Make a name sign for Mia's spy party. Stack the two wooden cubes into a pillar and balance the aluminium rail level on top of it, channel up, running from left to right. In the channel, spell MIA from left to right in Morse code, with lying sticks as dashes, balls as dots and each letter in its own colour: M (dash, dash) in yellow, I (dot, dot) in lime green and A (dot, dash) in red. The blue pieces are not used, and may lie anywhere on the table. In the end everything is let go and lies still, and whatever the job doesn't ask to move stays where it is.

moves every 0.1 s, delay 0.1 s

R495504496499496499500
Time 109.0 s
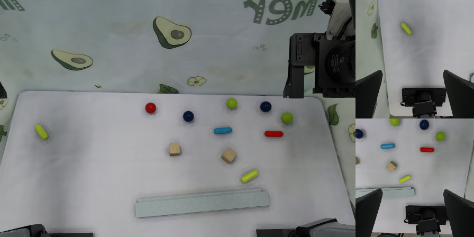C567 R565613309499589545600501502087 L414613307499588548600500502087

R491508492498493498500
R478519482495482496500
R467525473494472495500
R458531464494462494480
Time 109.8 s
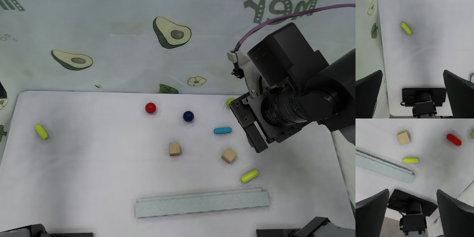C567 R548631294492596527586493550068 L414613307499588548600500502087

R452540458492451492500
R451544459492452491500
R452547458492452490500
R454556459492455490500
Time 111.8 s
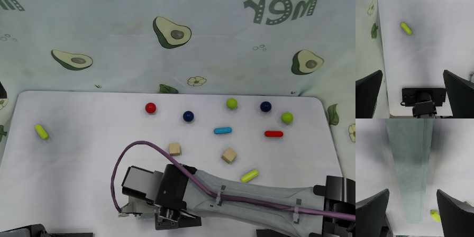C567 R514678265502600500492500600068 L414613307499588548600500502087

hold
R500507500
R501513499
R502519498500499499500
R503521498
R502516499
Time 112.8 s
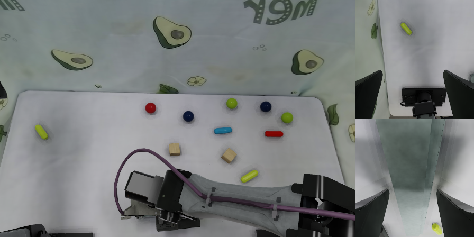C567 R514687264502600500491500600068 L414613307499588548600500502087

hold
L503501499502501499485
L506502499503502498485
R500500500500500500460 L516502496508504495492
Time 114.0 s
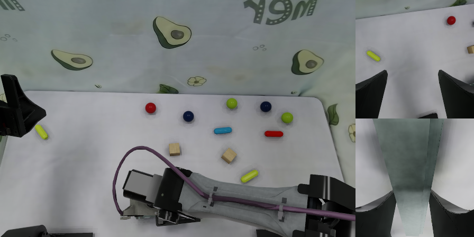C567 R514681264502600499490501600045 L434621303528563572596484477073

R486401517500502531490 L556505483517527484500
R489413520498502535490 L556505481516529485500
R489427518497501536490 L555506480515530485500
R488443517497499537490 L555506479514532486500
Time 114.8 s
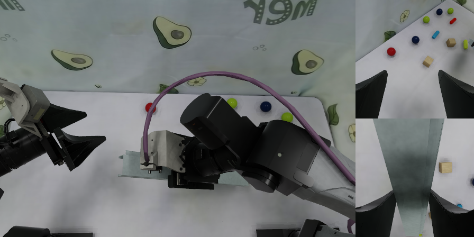C567 R507641278436577501498496600045 L465627297579520558561484422073

R493461505495496538490 L549512472510538491500
R493460503494496538490 L546514472508536493500
R495460502491496538490 L543514473506534495500
R496463500490496535490 L542510477504528496500
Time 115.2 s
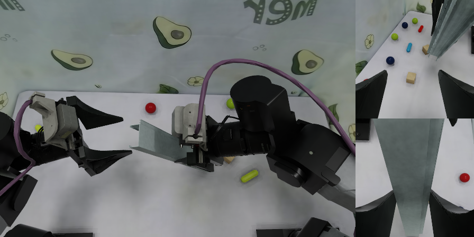C567 R502631287409541504500491600045 L481630292596504528528495404073

R499467497488495532490 L541508480503523497500
R501476493487495523490 L538504485502514499500
R504485492485495515490 L536501491500508500500
R503493493486497507490 L527494499502503499500
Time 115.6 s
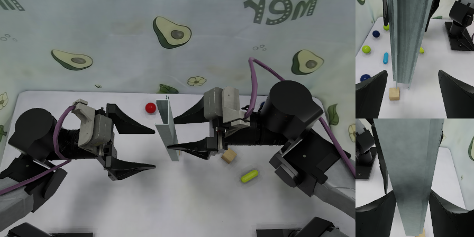C567 R500621290400506500500491600045 L494636286600503504504495400073

R503497496489498502490 L520487506504499498500
R503498498492500500490 L512485507505498497500
R503496500496501501490 L507485506505499497500
R503495501497501501490 L505486506504499498500
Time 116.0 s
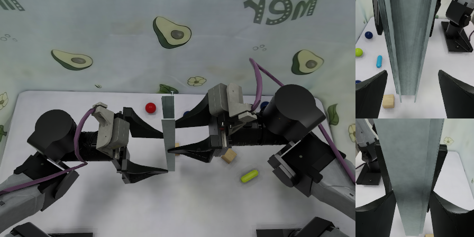C567 R500620288400502497497499600045 L500637286600503502503495400073

R503495501 L504486505504500498500
R502495501 L504486504504500498500
R502495500 L504487503503500498500
R501495500 L503490502503500498500
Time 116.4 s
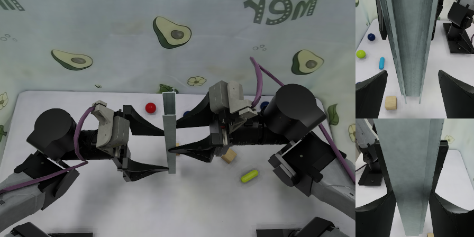C567 R500621288400502498498502600045 L500635286600502503503496400073

R501495500 L502494501
R501495499 L501496501
R500496499 L501497501
R500497500
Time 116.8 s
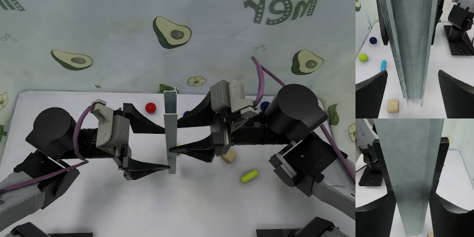C567 R501620288400502498498502600045 L501634287600501503503498400073

hold
hold
hold
L502500500499500500494
L504500500499500500494
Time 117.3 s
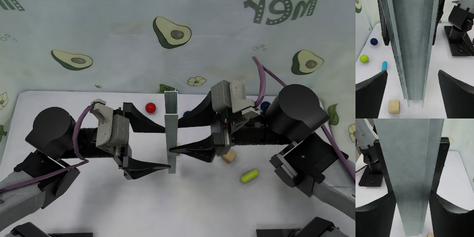C567 R501620288400501498498502600045 L501633287600501503503499400072

L504500500
hold
L500500501500500500460
L500500501500500500460
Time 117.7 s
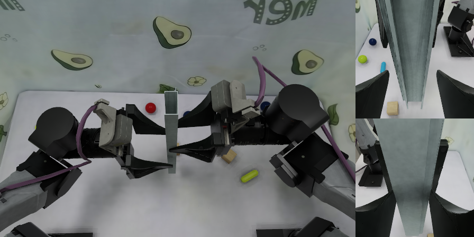C567 R501620288400501498498502600045 L502634287600501503503498400068

L500500500501500500460
L500500501501499500466
L500500501501499500466
L499500501501499500466
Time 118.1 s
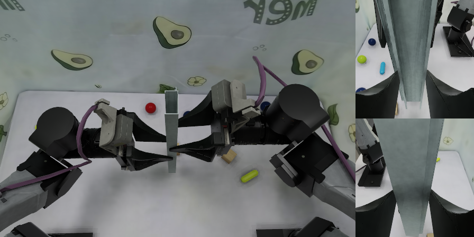C567 R501620288400501498498502600045 L502634287600501502503497400036

R500499500500500500522
R500499500500500500522
R507499500500500500519
R514500500
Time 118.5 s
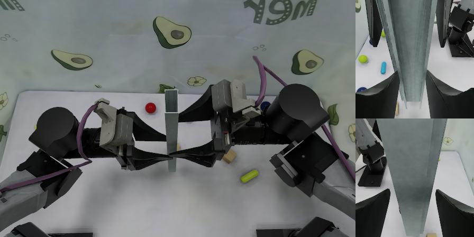C567 R501619288400501498498502600065 L502634287600501504504498400036

R531505502498504498500
R544513503494507496500
R549527508487516493507 L499502497500501504490
R547538511480524491507 L498505497499501507490
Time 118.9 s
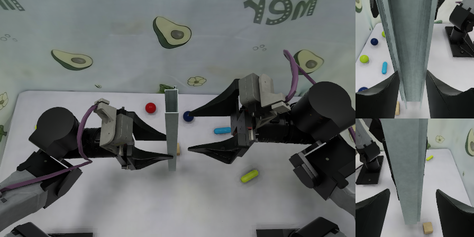C567 R512617291400502506506503600067 L502634287600502504504497400036

R546546517476531488500 L496507496502501515490
R548548524475537486500 L495506497505502520490
R550550529475540484500 L494506498510503525490
R552551531474541482500 L494507500514504527490
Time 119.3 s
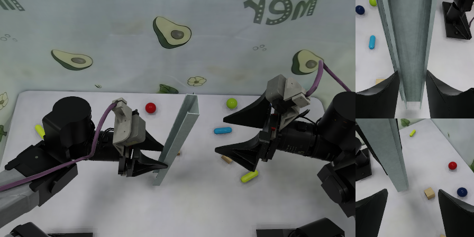C567 R527628293407519532537524590072 L499642284596527501506485401036

R554550532475540481500 L494511503515504529490
R555543533477539480500 L494517506513503530490
R557539533478537478500 L492523507510502533490
R558540530477535476500 L490525505508502534490
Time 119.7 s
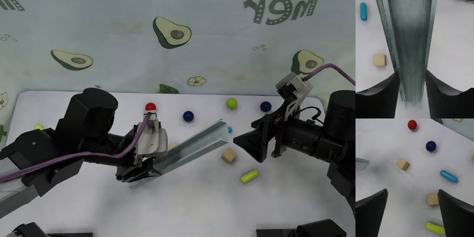C567 R543642301432550554573535559072 L496647280581559498504492400036

R559541529477532474500 L490524505507501534490
R560541527477530473500 L489524505506501535490
R561544524477528472500 L489525504505500535490
R560545522478526472500 L488525504505499535490
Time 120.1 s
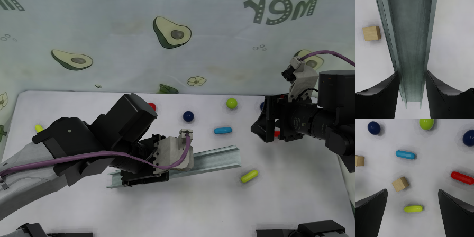C567 R559655309465578552594525524072 L492655278551586497502495400036

R551552516481520476500 L487525503504499535490
R543558510485516479500 L487524502503498535490
R529549504491510485500 L490529502503497529490
R519540495493507490500 L492533503504496523490
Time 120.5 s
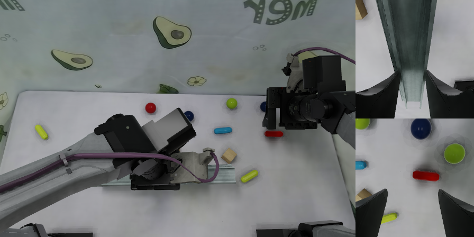C567 R571668316490591541600509505072 L488662277519598497499497400036

R512529488493505494500 L493542502503496514490
R509522486493504496500 L495549501502496508490
R507517487494503497500 L492545498500497506490
R506516488495503497500 L487538493497497507490
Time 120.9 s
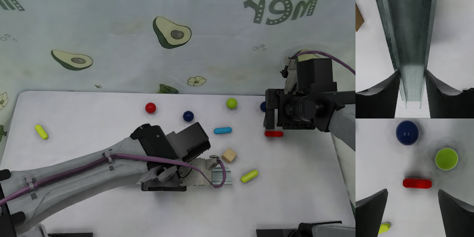C567 R574674318497592540600502501072 L489676279504600502500502400036

R506516488495502498500 L490523493497498506490
R506516487494502498500 L492514494498498504490
R505513489495502498500 L493509494498498504490
R503507494497501498500 L493509494498498504490
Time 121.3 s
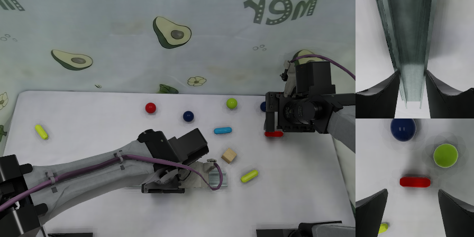C567 R575676316499593538600501500072 L488682279502600501501501400036

R501503496 L493508494498498504490
R500502498 L493508493498498504490
R500501498 L493507494498498503490
L495505496
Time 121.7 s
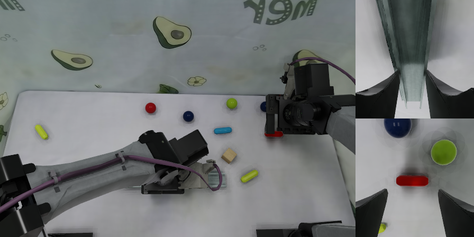C567 R576678315501593536600500499072 L487683278500600501502501400036

L498502498
hold
hold
hold
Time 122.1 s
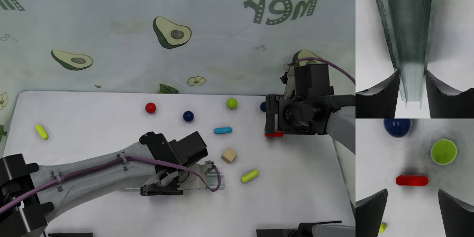C567 R576678315501593536600500499072 L487683277499600500503500400036

R498507500 L499504500
R496513500 L499507500
R496519501 L499506500
R496519502 L500503500
R496515502
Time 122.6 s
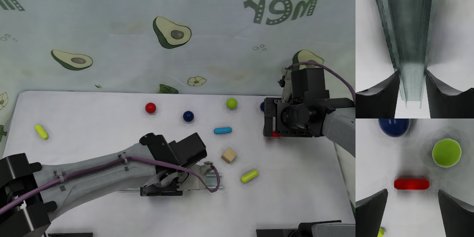C567 R576682314501594535600500498072 L486685277498600500503500400036

R496510501
R496504502 L500502500500501500526
R496501503 L500502500500501500526
R496500503 L506490504502500497522
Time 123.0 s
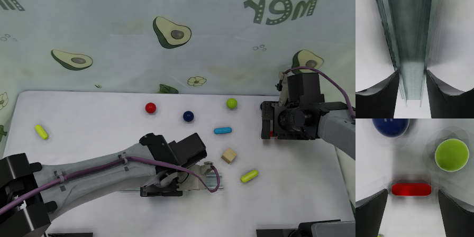C567 R576686314501594534600500498072 L486685277498600500503500400048

R497500503 L513478508503500494500
R497500503 L512463510504498494500
R497499504 L512449513505496493500
R497499503501499500460 L507447521509488492500
